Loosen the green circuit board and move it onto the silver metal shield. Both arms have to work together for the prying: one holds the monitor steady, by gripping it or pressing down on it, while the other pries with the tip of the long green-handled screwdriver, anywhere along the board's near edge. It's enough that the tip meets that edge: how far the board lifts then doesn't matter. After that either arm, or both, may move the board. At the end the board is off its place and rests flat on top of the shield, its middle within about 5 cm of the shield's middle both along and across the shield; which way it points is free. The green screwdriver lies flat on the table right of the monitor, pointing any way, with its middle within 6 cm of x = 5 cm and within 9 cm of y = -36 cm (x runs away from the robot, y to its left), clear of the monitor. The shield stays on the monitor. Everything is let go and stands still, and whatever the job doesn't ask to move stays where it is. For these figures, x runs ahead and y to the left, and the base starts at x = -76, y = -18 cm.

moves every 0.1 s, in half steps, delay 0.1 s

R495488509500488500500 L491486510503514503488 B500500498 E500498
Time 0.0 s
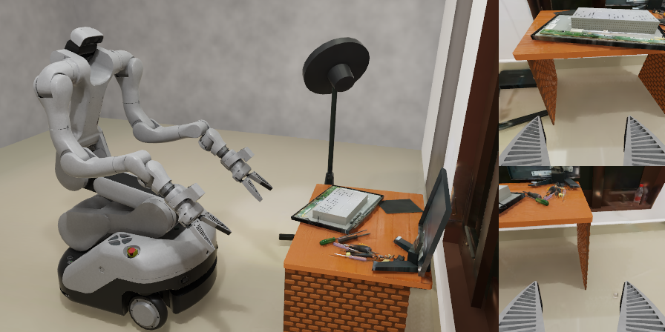C521 R476713632571563469460501408119e342660698 L516718744571565473464501407119e386660809 E500533

R491476519501476502500 L482472518509528507488
R484472519499472503500 L482464529514534507480
R483472518497472503500 L486462529513534505487
R484474519497470503500 L488460533511534506481
R483474518499470503500 L485460532511536506488
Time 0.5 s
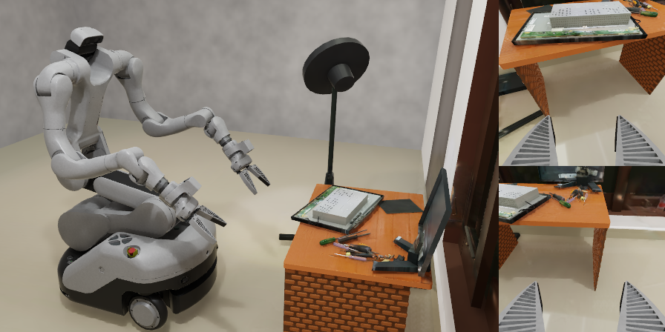C521 R474706638576564487482500402119e337660686 L511711748557572460439504421086e396651825 E500533

R483472518499472503500 L486460534513534505481
R485470517499472503500 L487462536513534505487
R488468518499472503500 L486460534513534505480
R487466516497472503500 L488460535513534505488
R490466517496470502500 L490458534513534505481
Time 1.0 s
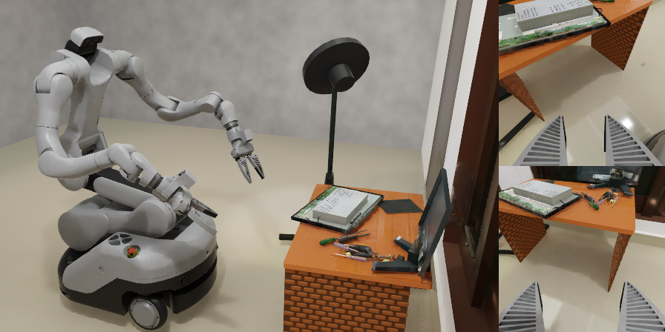C521 R470700643575566504505501400119e332658672 L505703754539579452419505442055e408636841 E500533

R490464517498470501500 L493456535513534505488
R489468515499472503500 L492456533511534506481
R489466515499472503500 L494454533510534504488
R489466515498470501500 L494452533510532504480
R490466513498470501500 L494452533510532504487
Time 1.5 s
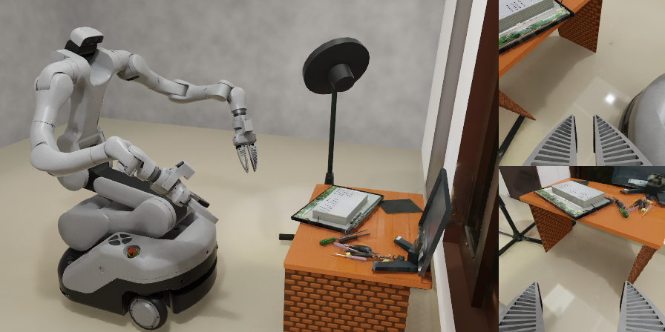C521 R466692649570567525533501406119e332650657 L498694761515586452404502474019e419614847 E500533

R491466515498472501500 L496452532512534504481e534418499
R491464515498472501500 L498452531510534504488e534420495
R494476507498484501500 L513452521504518498500
R502486495 L518470506
L502494499
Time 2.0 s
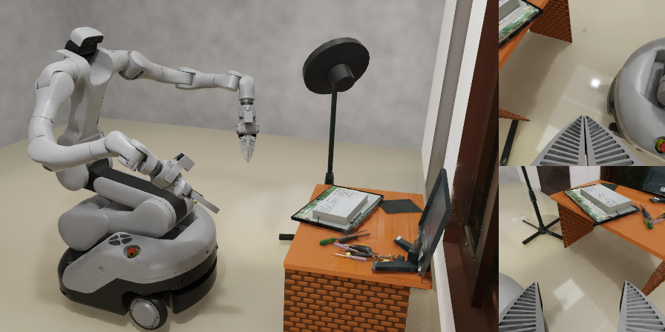C521 R464686652564568536549501413119e334644650 L497687767503590456400500494000e424601847 E500533

L501496497
L501498497
hold
B504501499
B509503498
B514504497
B518505497
B520506496
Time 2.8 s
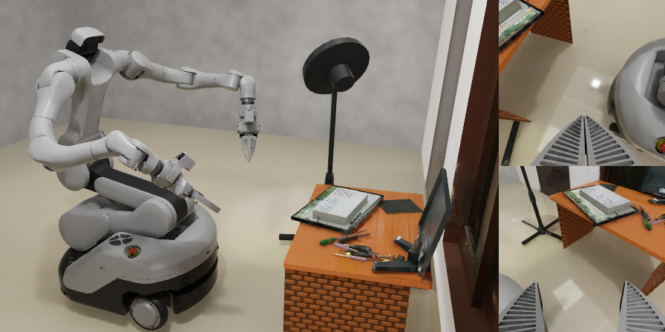C521 R465686652564568536549500413119e335644649 L498687766503590456400501495000e426601847 E500533

B521507496
B521507496
B521508497
B521508497
B521508497
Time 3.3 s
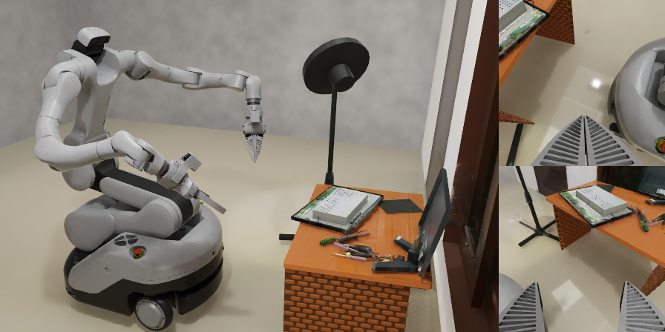C521 R471686650564568535548501412119e340644649 L505687765503590456400501496000e433601845 E500533

B521508496
B521507496
B521507496
B521507496
B521507496
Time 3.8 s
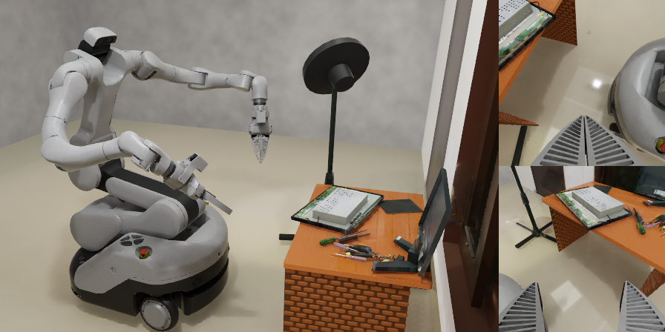C521 R476686649564568535547501412119e346644649 L511687763502590456400501497000e440601844 E500533

B521508496
B521508497
B521508497
B521508497
B521507496
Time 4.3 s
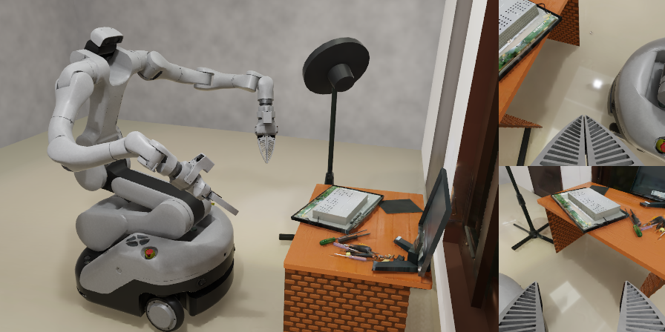C521 R482686647565568534546501411119e352644648 L518687761502590456400501498000e448601843 E500533

B521507496
B521507496
B521507496
B521508496
B521508496
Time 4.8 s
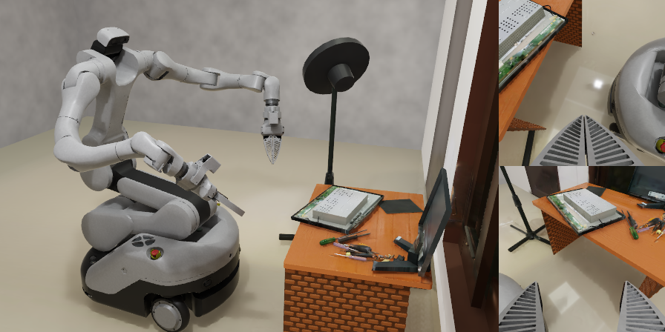C521 R487686646565568533545501411119e356644648 L524687759501590456400501498000e455601842 E500533

B520508496
B520507497
B520507497
B521507497
B521507496
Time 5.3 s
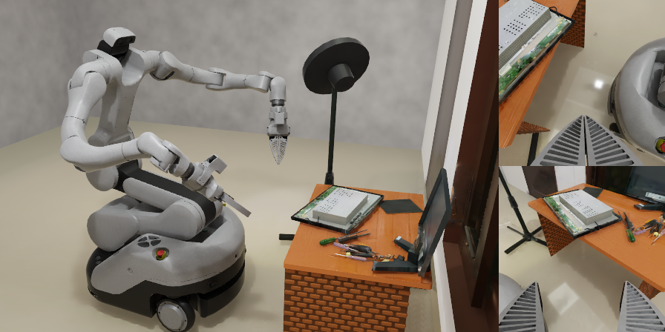C521 R492686644565568533545501411119e362644648 L530687757501590456400501499000e462601841 E500533

B521508496
B521508496
B521508496
B521508496
B521507496
